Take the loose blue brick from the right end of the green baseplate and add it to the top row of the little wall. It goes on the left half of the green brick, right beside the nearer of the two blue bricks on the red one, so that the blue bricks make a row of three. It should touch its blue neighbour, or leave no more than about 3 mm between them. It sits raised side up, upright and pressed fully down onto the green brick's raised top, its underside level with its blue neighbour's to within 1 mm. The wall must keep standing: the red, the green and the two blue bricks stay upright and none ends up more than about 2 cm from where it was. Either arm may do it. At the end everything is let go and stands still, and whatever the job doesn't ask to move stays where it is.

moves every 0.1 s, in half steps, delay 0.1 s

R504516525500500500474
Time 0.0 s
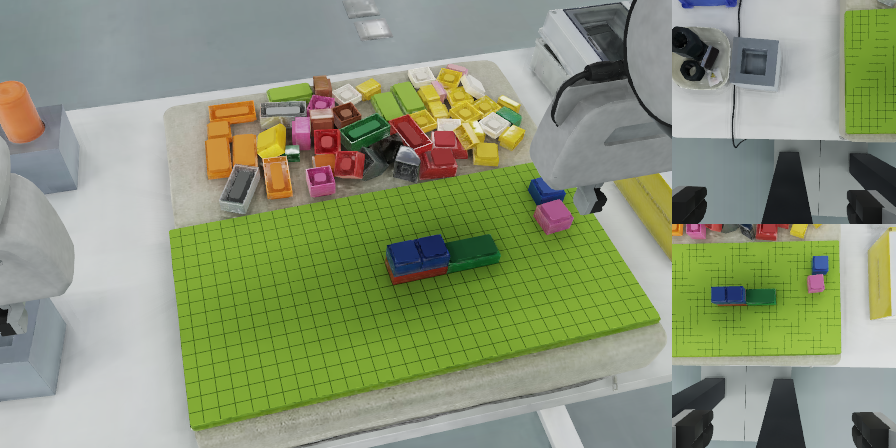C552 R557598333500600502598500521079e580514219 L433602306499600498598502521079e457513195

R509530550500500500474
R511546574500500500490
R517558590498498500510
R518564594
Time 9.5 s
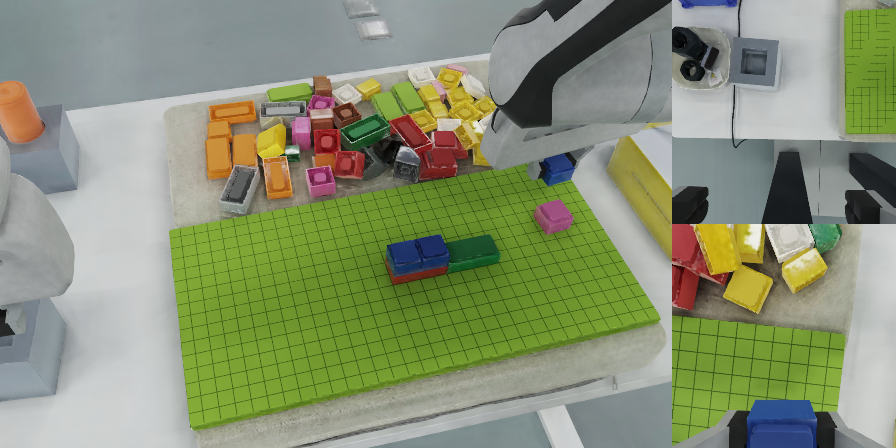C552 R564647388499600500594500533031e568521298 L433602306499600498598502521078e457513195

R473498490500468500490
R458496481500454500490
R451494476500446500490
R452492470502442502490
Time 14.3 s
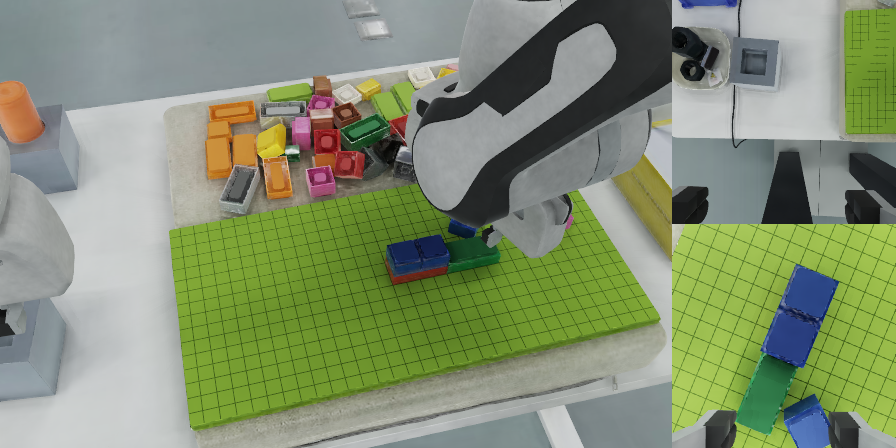C552 R536645367500600501439499579052e566515287 L433602306499600498598502521078e457513195

R504502541496448499500
R501508535496460499500
R497518530496466501500
R496522528496468501500
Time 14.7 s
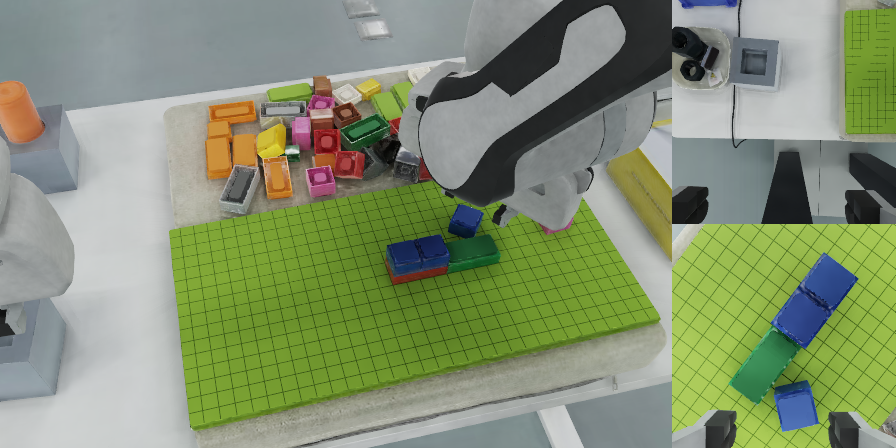C552 R538644371500600501422500563052e567515288 L433602306499600498598502521078e457513195

R496526528496468501500
R496522526498474502500
R494524523498470502500
R493524521498464502500
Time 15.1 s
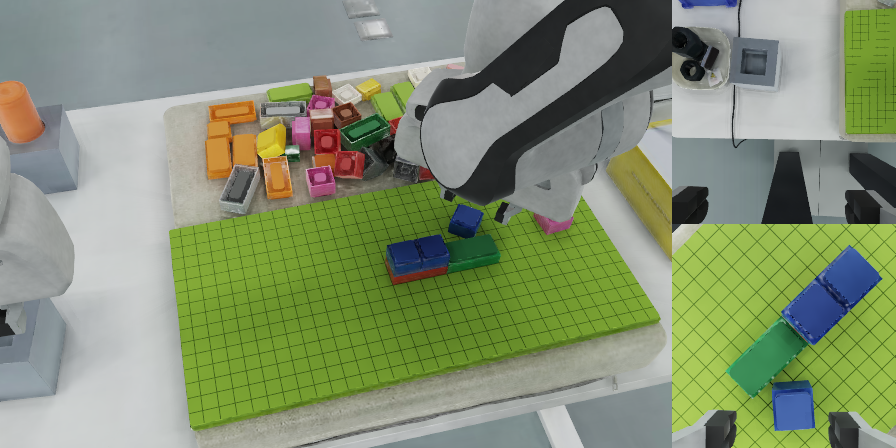C552 R539646372501600500414500551052e568517291 L433602306499600498598502521078e457513195

R493524521498466502500
R493520519500478502500
R493514519500488502500
R491510519500494502500
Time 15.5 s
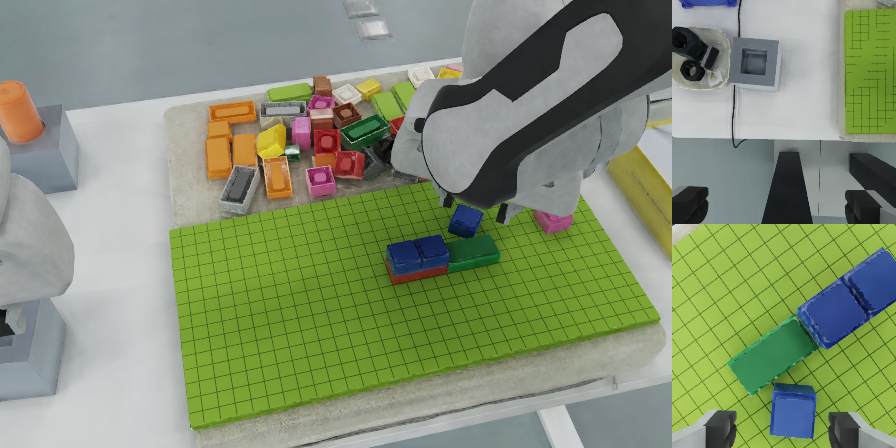C552 R539648373501600499408501538052e569518293 L433602306499600498598502521078e457513195

R491508519
R491508519
R493510517
R493510517
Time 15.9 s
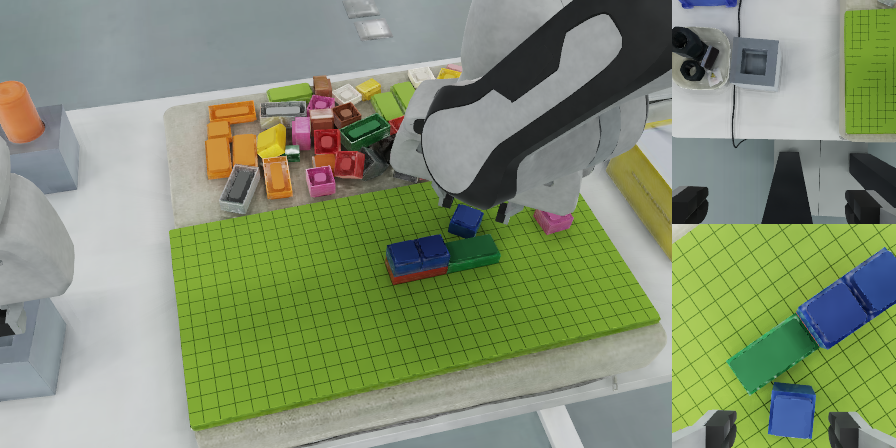C552 R539648373501600499407501537052e569518293 L433602306499600498598502521078e457513195

R494510515
R494508513
R494506511
R497506510
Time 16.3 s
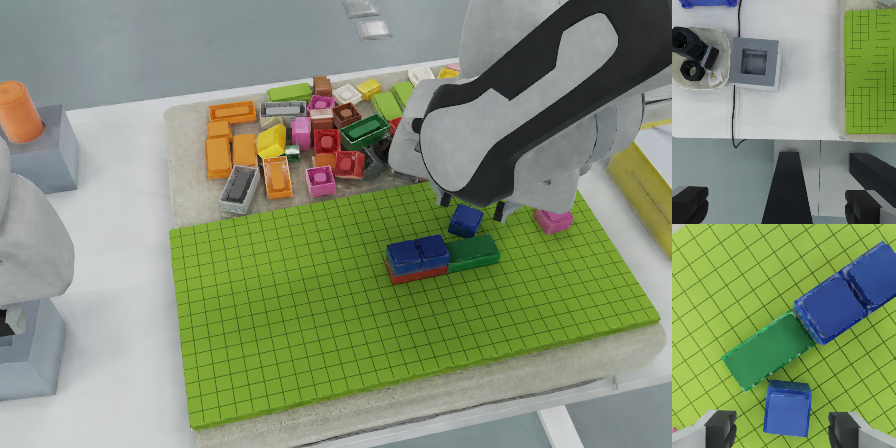C552 R538649374501600499407501536052e569519294 L433602306499600498598502521078e457513195

R499504506
hold
hold
hold
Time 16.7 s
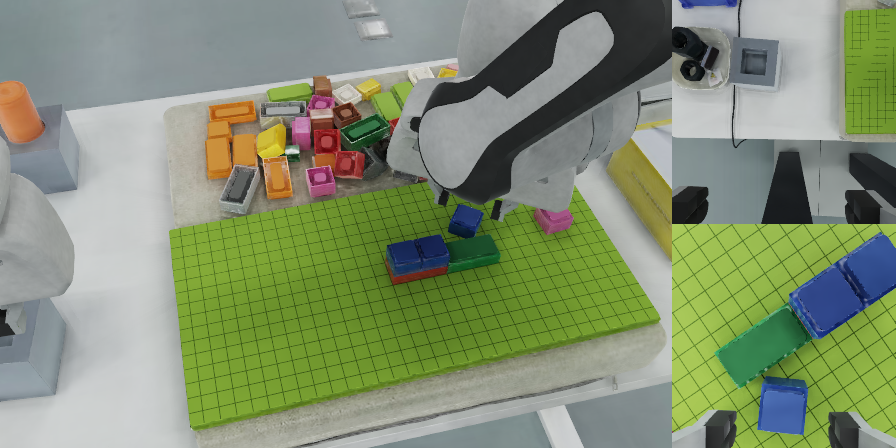C552 R538649375500600499407501536052e569519296 L433602306499600498598502521078e457513195

hold
R500508500
R500518500
R500530500
R500540502
R499542504
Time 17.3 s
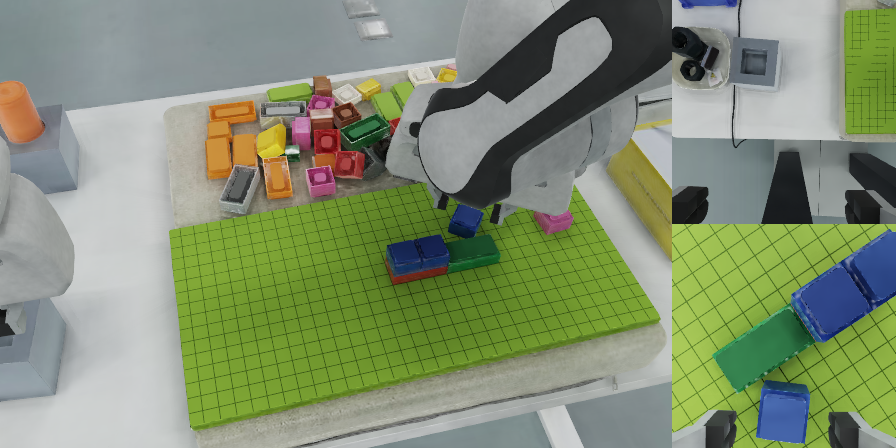C552 R538651375501600498406501535052e569520297 L433602306499600498598502521078e457513195

R501540506
R501528506
R499516506504506501500
R499508506504506501460
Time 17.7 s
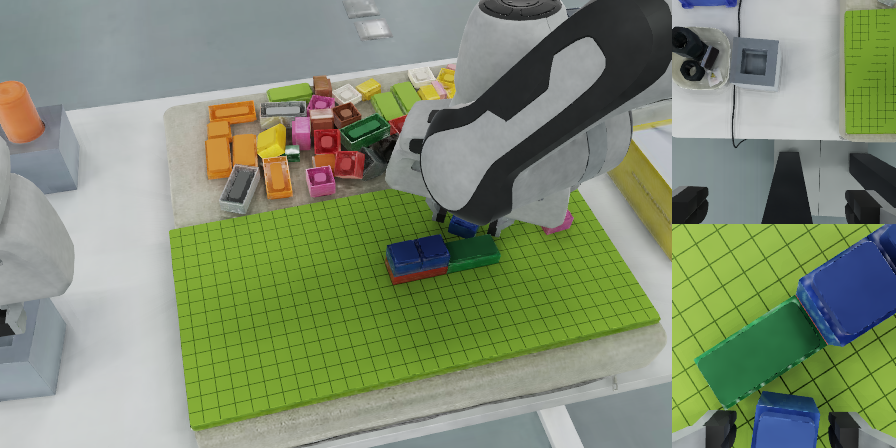C552 R538656374500600498406501533052e570523300 L433602306499600498598502521078e457513195

R499502504504506499460
R499500504504506499462
R499500504504506499469
R499500504502506498469
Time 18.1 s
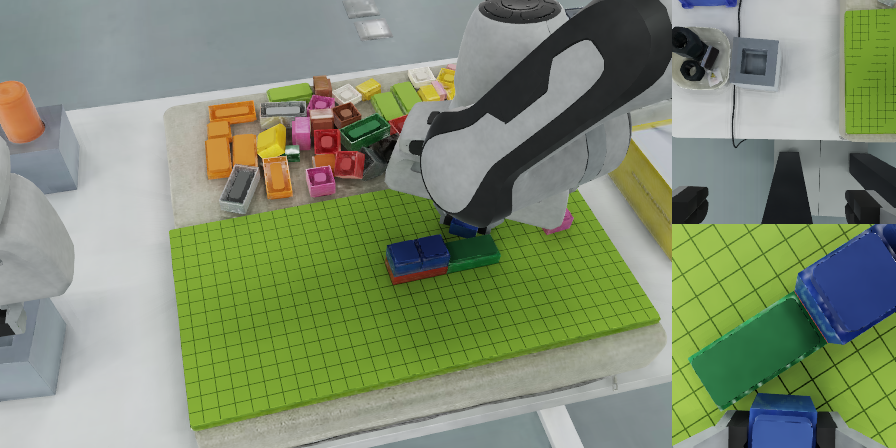C552 R538657375500600498406500533032e570523301 L433602306499600498598502521078e457513195

R500502502502506498469
R500480502502506498490
R500460502502506498490
R500444500502518498490
R501430496500530498490
R502442490498528500490
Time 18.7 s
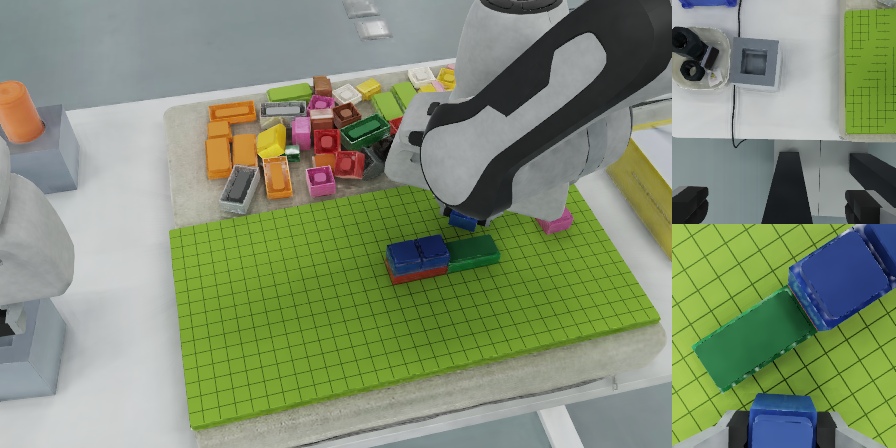C552 R538654377500600500406500535032e570522299 L433602306499600498598502521078e457513195

R500458486498522500490
R500474484498516500490
R501486482496512499490
R501490480496510499490
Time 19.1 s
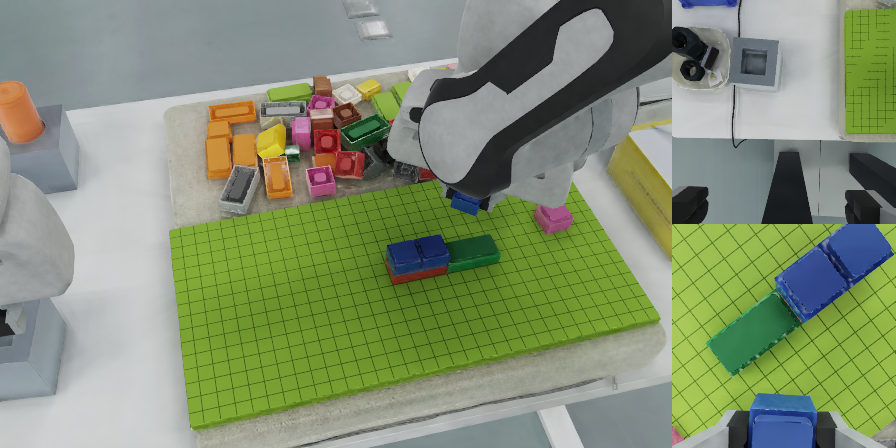C552 R538649378500600501409500541032e569520296 L433602306499600498598502521078e457513195

R501490482496510501490
R501490482498510502490
R501490482498510502490
R499490482498510500490
R499490482498510500490
R499490482498508500490
R499490482498508500490
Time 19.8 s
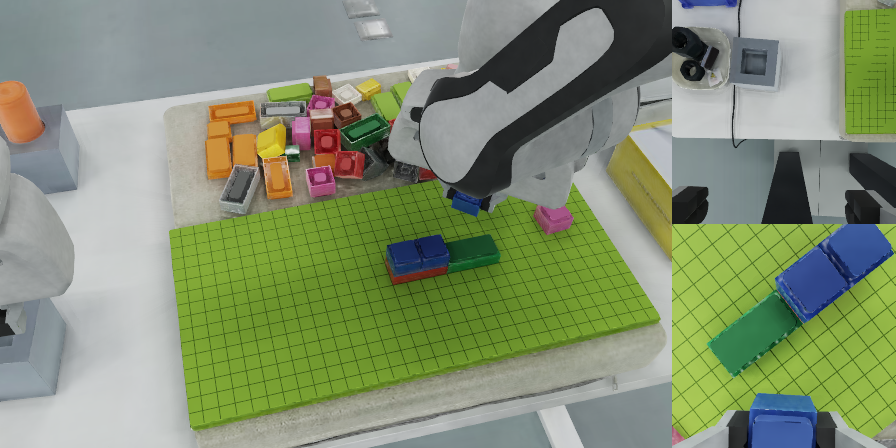C552 R538649377500600501409500542032e569520296 L433602306499600498598502521078e457513195

R499490482498508500490
R500484472498524500490
R504478462498540502490
R506474450498552502490
R507468442498556500490
R506468436498558500490
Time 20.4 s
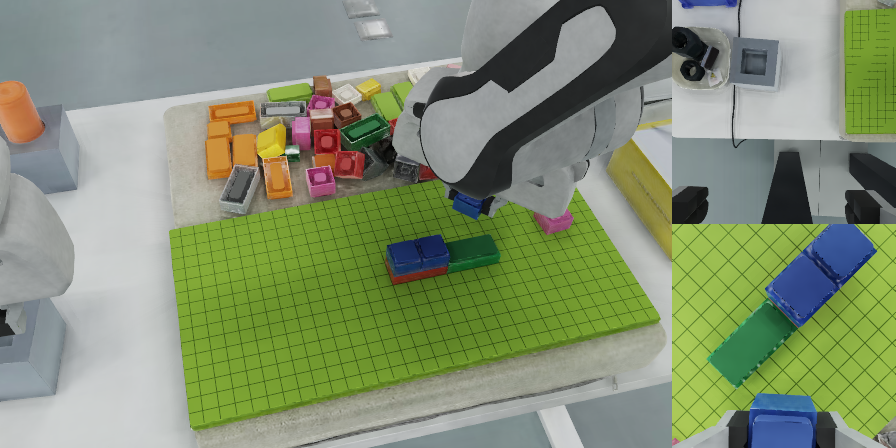C552 R538648375499600500417500555032e569519294 L433602306499600498598502521078e457513195

R502470432498560500490
R498480433500562500490
R494490436500560498490
R496494449500546500490
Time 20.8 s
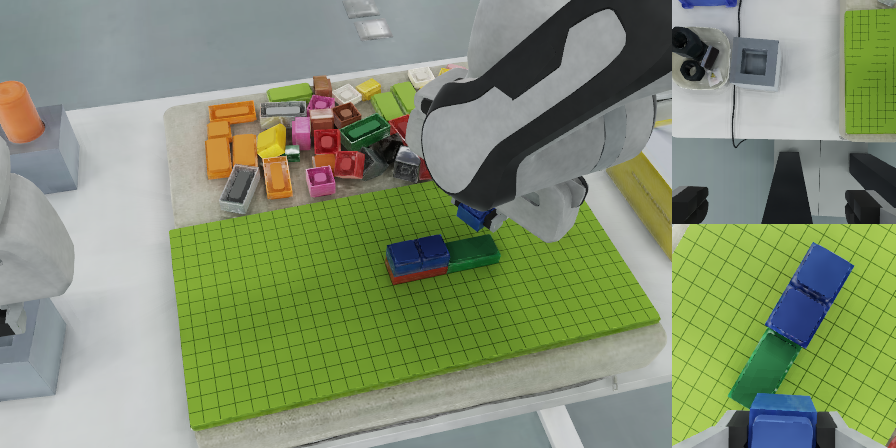C552 R539646369500600499434501575032e568516290 L433602306499600498598502521078e457513195

R492500460502540500490
R492502471504538501490
R491506476504538501490
R491506478504534501490
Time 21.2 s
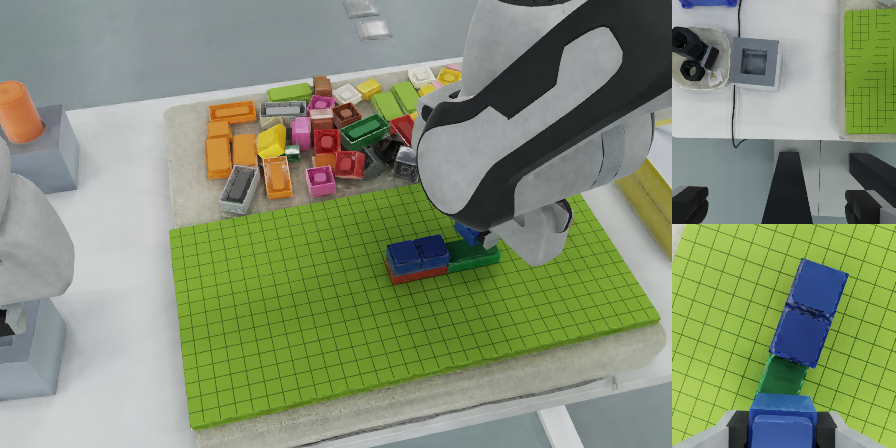C552 R537647365500600498448502585031e567515288 L433602306499600498598502521078e457513195

R491508482504538501490
R490512484504542501490
R490512486504540503490
R494510489502530502490
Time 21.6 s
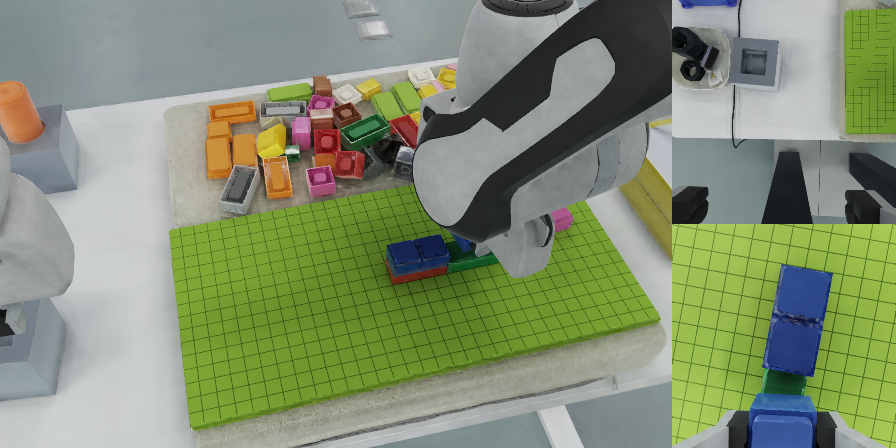C552 R536648364500600499462501592031e566515288 L433602306499600498598502521078e457513195

R496508489502520502490
R497504491502514500490
R497502491502512500490
R497502491502510500490
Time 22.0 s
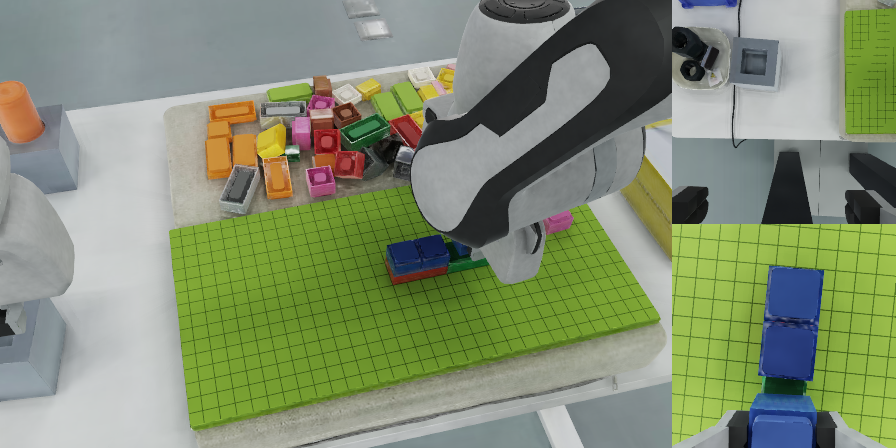C552 R536649363500600498468502595031e566516289 L433602306499600498598502521078e457513195

R497502491502508502490
R497502491502508502490
R497502491502508502490
R497502491502508502490
R497502491502508502490
R497502491502508502490
R497502491502508502490
R499500494502506500490
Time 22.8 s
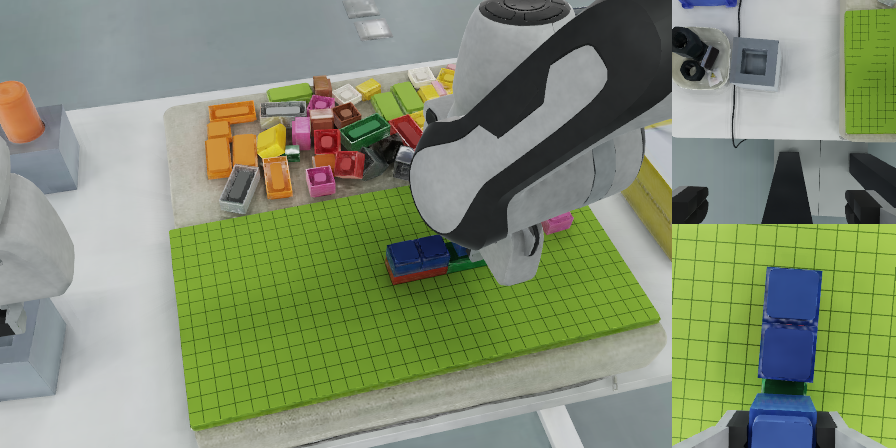C552 R535650363500600499470501595031e566516289 L433602306499600498598502521078e457513195

R499498496
R500496498
R500496498
R502496498
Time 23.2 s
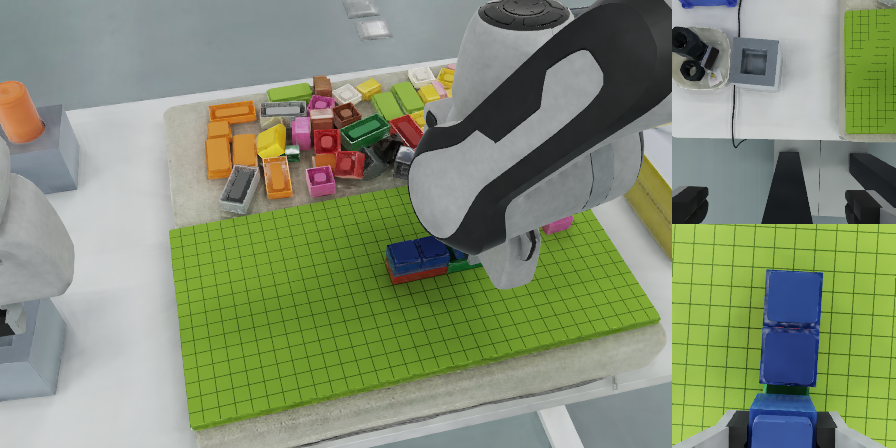C552 R535650363500600499471501596031e565516289 L433602306499600498598502521078e457513195

R502496498
R500496498
R500496498
R500496498
R500496498
R500496498
R493498495502504500490
R485502494500506500490
R485506492
R487508494
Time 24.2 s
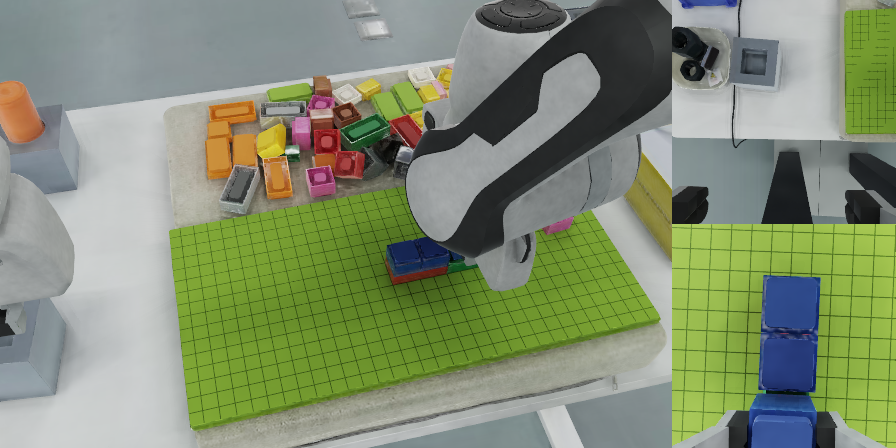C552 R534650362499600499473500596031e565516289 L433602306499600498598502521078e457513195

R492512497
R496518499
R496522499
R496526501
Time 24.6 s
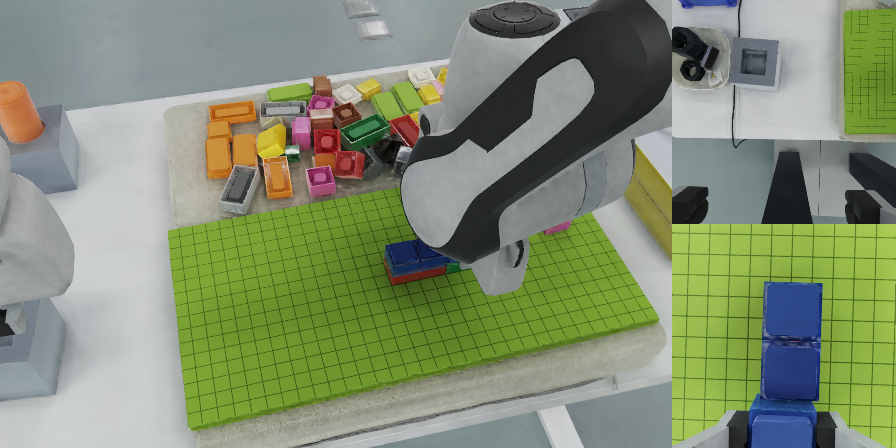C552 R533651362499600499475500597031e564516289 L433602306499600498598502521078e457513195

R497526504
R497524508
R497524508
R496524512
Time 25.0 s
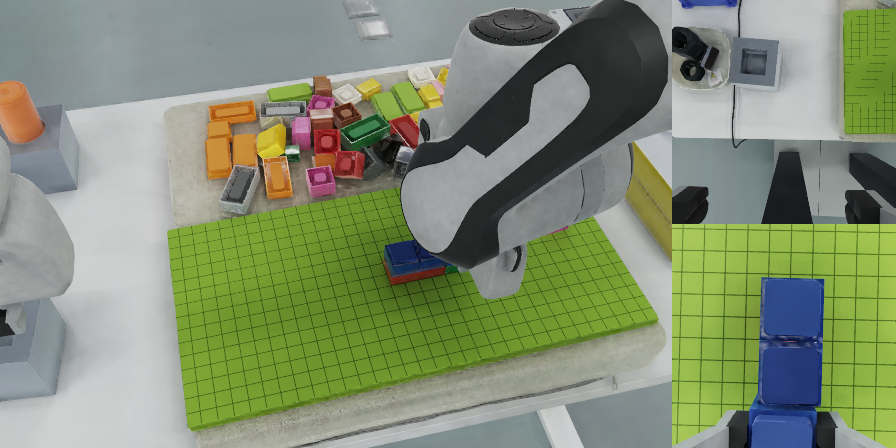C552 R533652362499600500475500597031e564517290 L433602306499600498598502521078e457513195

R496526512
R498526516
R495526517
R495526517
R498528512
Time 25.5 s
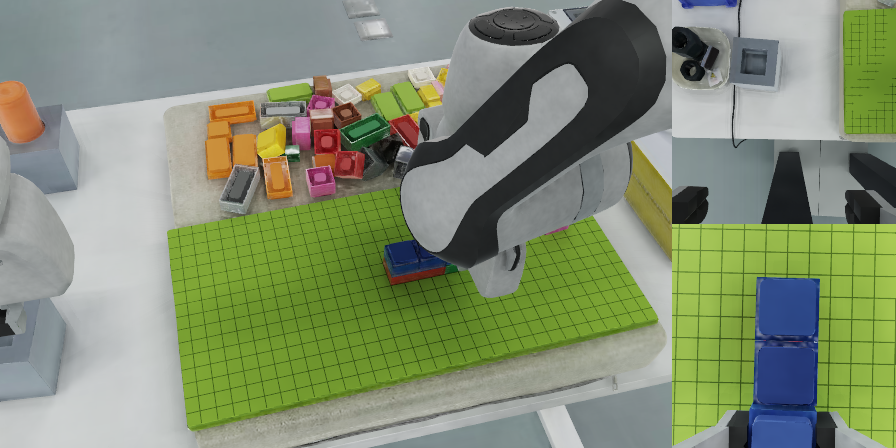C552 R533652362499600500475499597031e564517290 L433602306499600498598502521078e457513195

R501528506
R502528502
R502526498
R502522498
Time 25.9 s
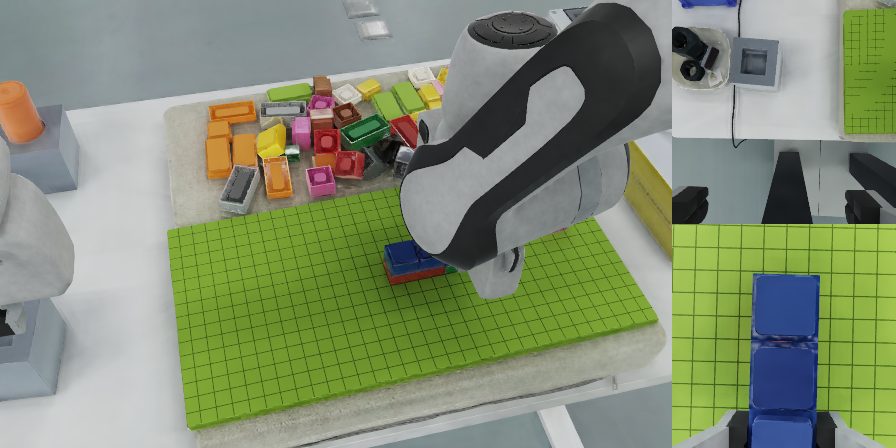C552 R533653362499600500475499597031e564517291 L433602306499600498598502521078e457513195

R502522498
R502522498
R502522498
R502522498
R502522498
R502522498
R502522498
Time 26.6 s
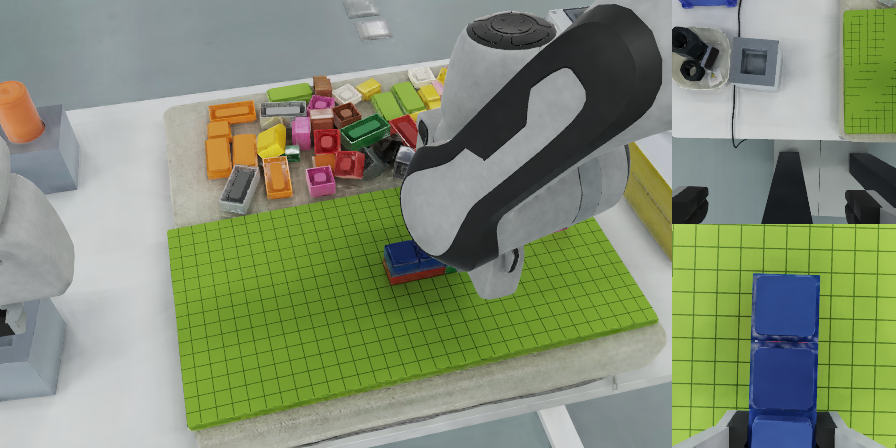C552 R533653363499600500475499597031e564517291 L433602306499600498598502521078e457513195

R502522498
R502522498
R502522498
R502522498
R502522498
R502512498498498498516
R500502500498498498516
R500502500498498498524
R500500502498498498511
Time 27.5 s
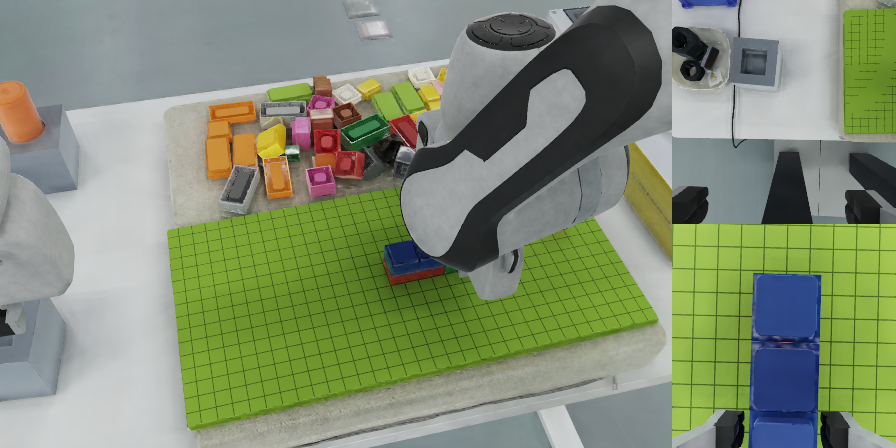C552 R533654362499600500475500597046e564517291 L433602306499600498598502521078e457513195

R500498502500498498505
R499496504
R499496504
R499496504
R501464504
R501434504
R501390504
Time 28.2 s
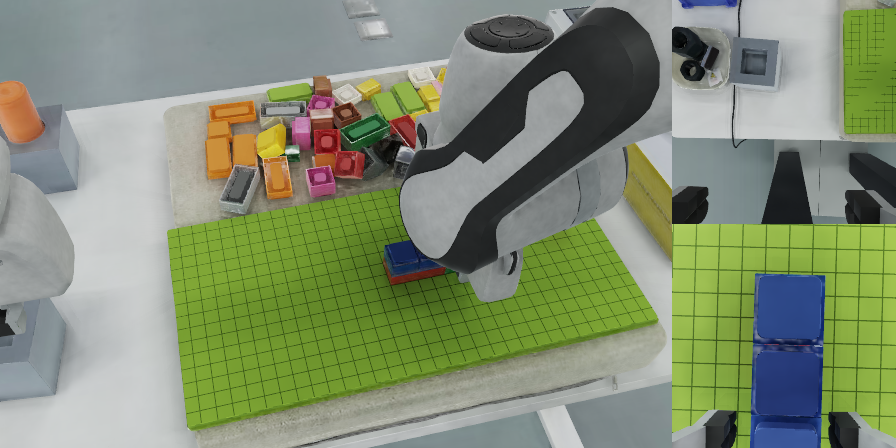C552 R532653362499600500475500597052e564517290 L433602306499600498598502521078e457513195

R502354500
R503376496
R503412492
R506454489496496501500
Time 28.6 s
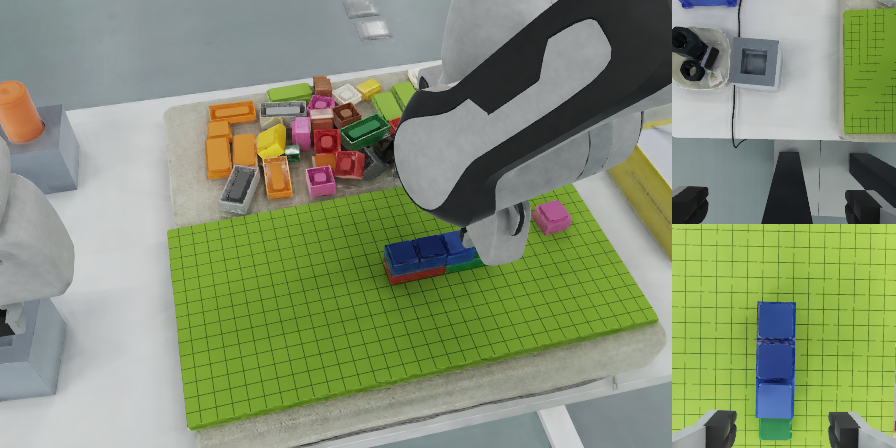C552 R532637364500600503476497597052e565512280 L433602306499600498598502521078e457513195

R506482487494496501500
R508494487491496503500
R508494489491496503500
R505492491493494503500
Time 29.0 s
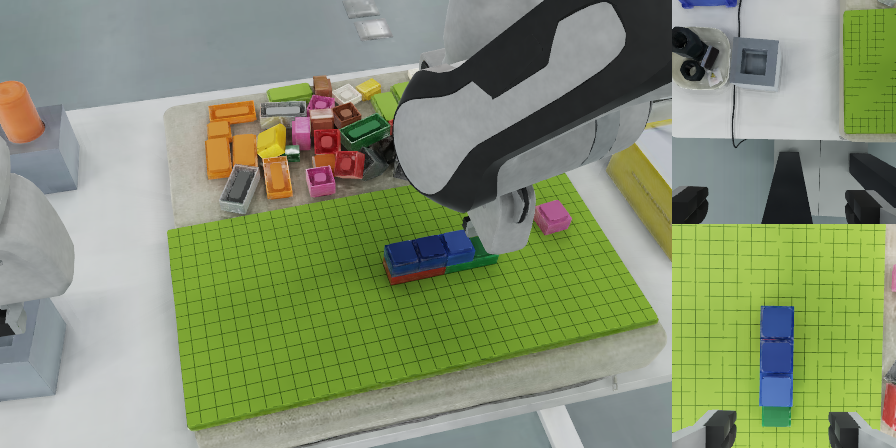C552 R532635364501600502476498597052e565511277 L433602306499600498598502521078e457513195

R505492493494494501500
R503492492494496501500
R503490492494496501500
R503490492494496501500
R503490492494496501500
R503490492494496501500
R503490492496496501500
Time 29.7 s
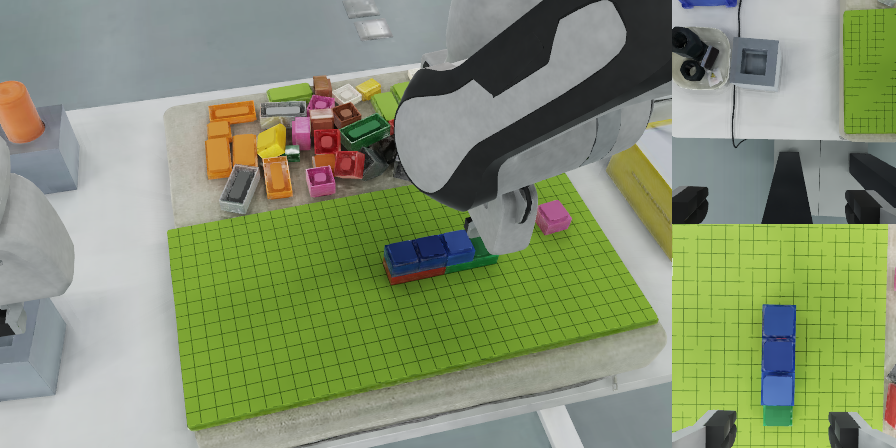C552 R532636363500600502476499597052e565511277 L433602306499600498598502521078e457513195

R503490496
R502490498
R500490498
R500490498
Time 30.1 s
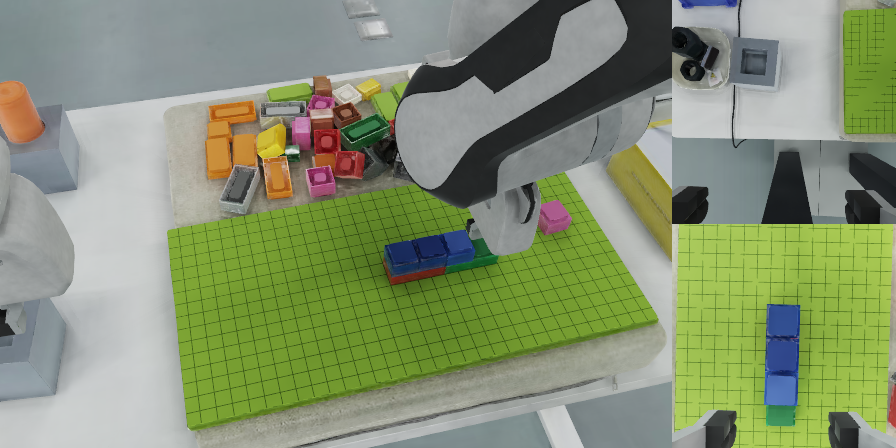C552 R533636363500600501475499597052e565511277 L433602306499600498598502521078e457513195

R500490498
R500490498
R500490498
R500492498
R500494498
hold
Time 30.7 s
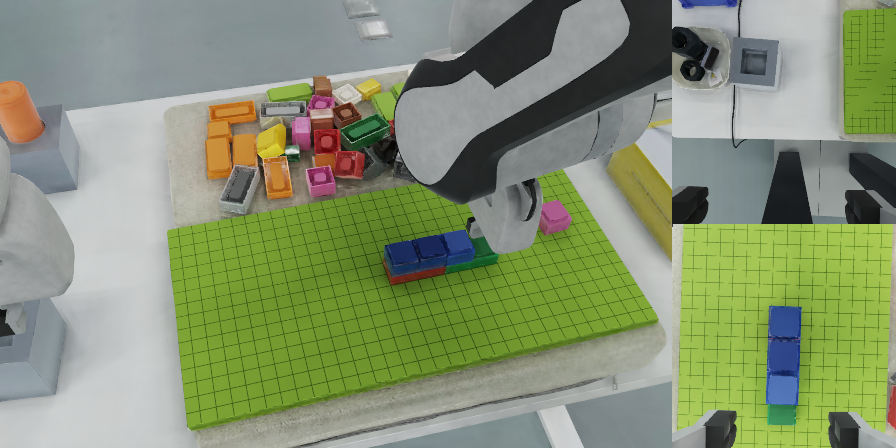C552 R532634363500600500474500597052e565511276 L433602306499600498598502521078e457513195

hold
hold
hold
hold
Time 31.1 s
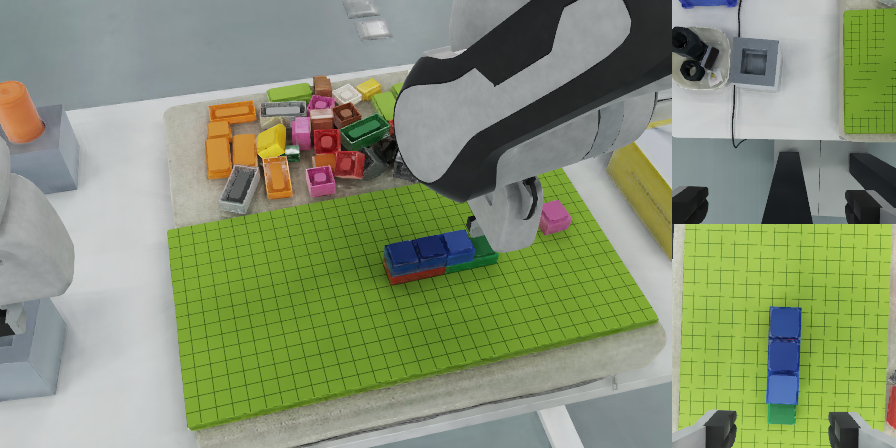C552 R532634363500600500474500597052e565511276 L433602306499600498598502521078e457513195

hold
hold
hold
hold
